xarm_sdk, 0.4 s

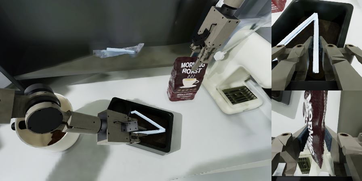R 579 -322 180, 0 6 -100, 100 -5 0, 28. L 401 -102 39, 4 -69 -72, -99 6 -12, 11. Base. Head -12 54. Camera 262 -12 497, 57 -18 -80, -19 -98 8
right.set_servo_cartesian([578.6, -322.4, 179.6, -179.8, -3.5, 87.0])
right.set_gripper_position(320)
left.set_servo_cartesian([400.6, -102.3, 39.1, -170.9, -42.9, -99.9])
left.set_gripper_position(119)
base.move(0.0, 0.0, 0.0)
head.move(-12.0, 53.9)

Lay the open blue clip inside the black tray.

right.set_gripper_position(850)
left.set_servo_cartesian([401.0, -102.3, 39.1, -170.8, -42.8, -100.4])
left.set_gripper_position(288)
head.move(-12.0, 53.8)
